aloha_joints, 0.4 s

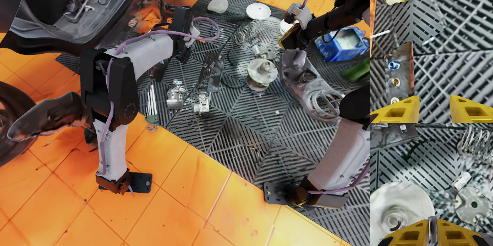R joints -3 139 141 -68 -27 -60, 556 -264 163, 38 43 -82, 86 -50 14, 7. L joints -21 134 109 -27 -13 19, 572 133 87, 65 -1 -76, -44 -82 -37, 28. Camera 75 68 565, 30 5 -95, 7 -100 -3
[-0.361, 2.332, 1.910, -0.467, -0.223, 0.338, 0.29, -0.054, 2.433, 2.461, -1.185, -0.469, -1.039, 0.07]

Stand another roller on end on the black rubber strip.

[-0.418, 2.363, 2.022, -0.615, -0.180, 0.555, 0.28, -0.169, 2.413, 2.523, -1.254, -0.473, -1.137, 0.00]
